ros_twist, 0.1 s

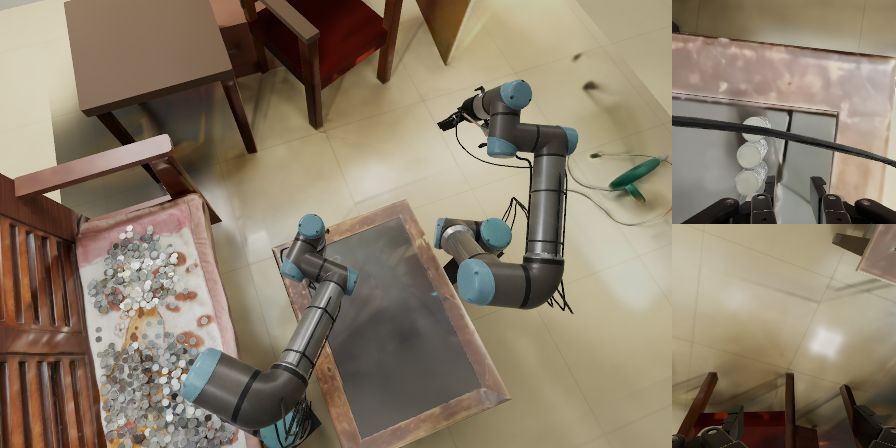R 373 -540 438, 50 -3 -86, 2 100 -3, 87. L 361 53 157, 1 0 -100, 97 -22 1, 32. Camera 6 259 1505, 28 -24 -93, -64 -76 0

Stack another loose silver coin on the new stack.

right_twist: {linear: {x: 0.000, y: 0.000, z: 0.000}, angular: {x: 0.00, y: 0.00, z: 0.00}}
right_gripper: {position: 0.087}
left_twist: {linear: {x: 0.233, y: 0.239, z: -0.050}, angular: {x: 0.00, y: 0.00, z: 0.56}}
left_gripper: {position: 0.032}
